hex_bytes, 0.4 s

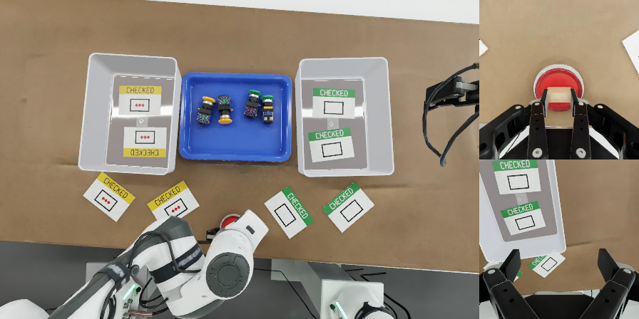R 390 480 125, 5 100 -2, 99 -5 -12, 88. L -18 769 -154, 0 100 0, 100 0 -2, 35. Camera 805, 0 100 6, 100 0 0

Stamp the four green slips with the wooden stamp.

8008008008008008000008007FA8057FC80A7F84B9
